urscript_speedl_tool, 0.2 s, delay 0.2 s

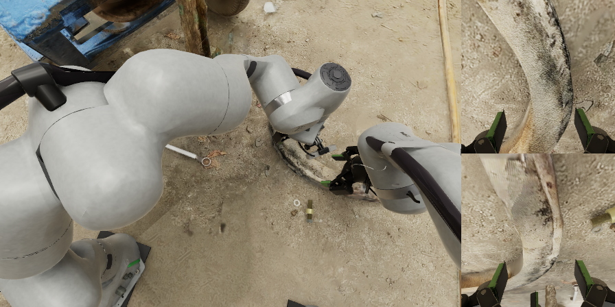R 301 750 199, -39 90 19, -48 -2 -88, 87. L 201 764 320, -2 100 4, -91 0 -41, 88. Camera 838, 0 95 32, 100 0 0

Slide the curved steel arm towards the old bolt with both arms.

speedl(in_tool([-0.026, 0.004, 0.012, 0.03, 0.00, 0.04]), a=5) # right
rq_move(0) # right
speedl(in_tool([-0.023, 0.007, 0.000, -0.01, -0.02, 0.13]), a=5) # left
rq_move(0) # left
